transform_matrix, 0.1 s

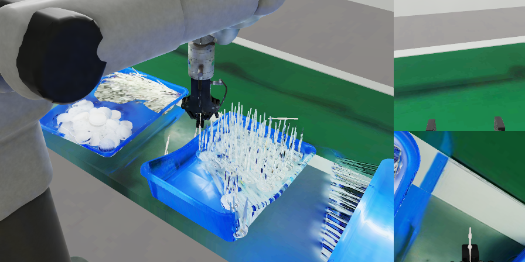R 460 -77 14, -1 0 -100, 53 -85 -1, 2. L 561 223 105, 94 -14 -32, -15 -99 -1, 70. Camera -206 -564 634, 63 47 -62, 60 -80 1
right matrix: 0.846 0.533 -0.007 0.460 0.533 -0.846 0.004 -0.077 -0.004 -0.007 -1.000 0.014; gripper: 0.002
left matrix: 0.311 -0.146 0.939 0.561 -0.053 -0.989 -0.136 0.223 0.949 -0.007 -0.316 0.105; gripper: 0.070

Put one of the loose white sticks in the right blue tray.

right matrix: 0.847 0.531 -0.002 0.464 0.531 -0.847 0.006 -0.078 0.001 -0.006 -1.000 0.050; gripper: 0.000
